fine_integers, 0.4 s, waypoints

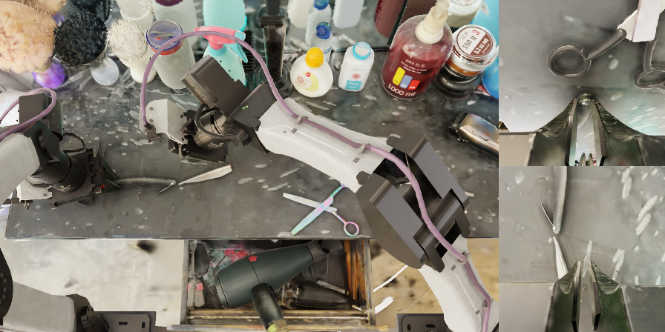R 310 147 49, -5 70 -71, 100 8 0, 9. L 266 302 12, 3 -9 -100, 97 24 1, 16. Camera 6 4 848, 33 4 -94, 1 -100 -4
30978,14747,4916,-16842,-18212,-6972,872,26609,30194,1212,18808,24138,-782,1560

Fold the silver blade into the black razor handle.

31198,14329,3036,-17059,-18315,-6903,772,26211,30236,1035,18892,24259,-934,0
